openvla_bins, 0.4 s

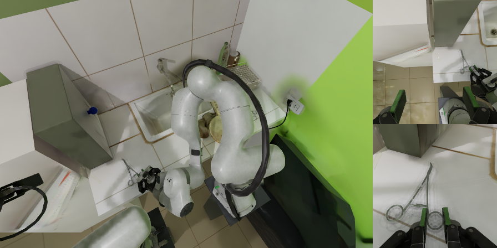R -228 256 932, -68 -21 70, 60 -71 37, 28. L -418 161 456, -24 6 97, 88 -41 24, 91. Camera 961, 0 -51 -86

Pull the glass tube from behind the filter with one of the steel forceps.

128 132 134 128 128 127 1 128 128 128 128 128 128 255
